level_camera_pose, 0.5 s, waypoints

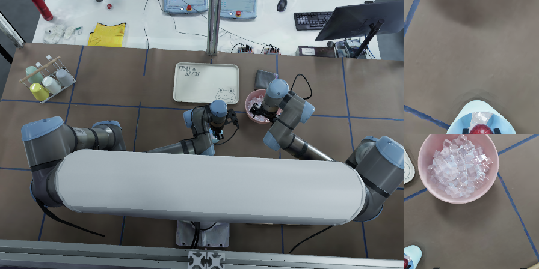R 298 1356 590, 0 100 0, 88 0 -48, 88. L 85 1554 603, 0 100 0, 36 0 -93, 30. Camera 1633, 1 93 36, 100 -1 0
R575839397500600500588500452088 L521889401500600500536500407030

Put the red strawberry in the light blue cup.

L521890401500600500536500407045
